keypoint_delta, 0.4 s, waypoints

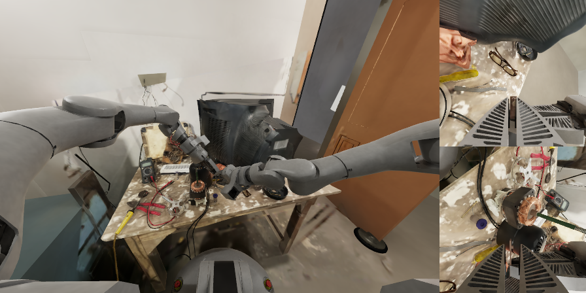R -14 442 497, -53 61 59, -66 -73 16, 25. L -7 430 527, 67 73 -15, 53 -61 -59, 11. Base. Camera 589, 0 45 89, 100 -1 0

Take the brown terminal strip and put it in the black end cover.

R500500502491491502509511498 L500500500497503503502497497 B500500500
